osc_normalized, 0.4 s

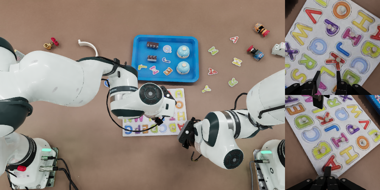R 106 -135 21, 44 28 -85, 83 -49 27, 0. L 169 12 54, 9 -3 -100, -81 -59 -6, 34. Camera -110 23 1043, 35 3 -93, 1 -100 -3

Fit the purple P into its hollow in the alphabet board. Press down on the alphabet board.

[0.016, 0.019, 0.166, -0.093, 0.161, -0.020, 1.00, -0.144, 0.194, -0.002, -0.115, -0.242, -0.050, 0.99]
